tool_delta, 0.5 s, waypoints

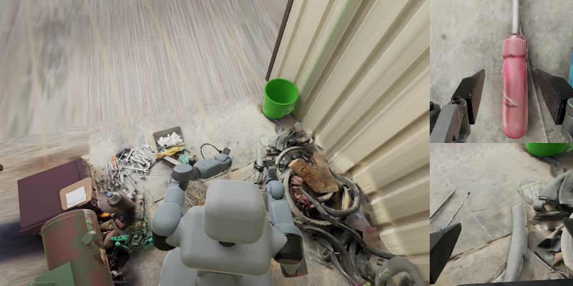R 340 1392 635, -1 57 82, 100 -2 3, 101. L 72 1599 721, -4 90 42, 92 20 -34, 52. Camera 1625, 2 88 48, 100 -2 0

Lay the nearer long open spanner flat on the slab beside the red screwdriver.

L500438436505497479476
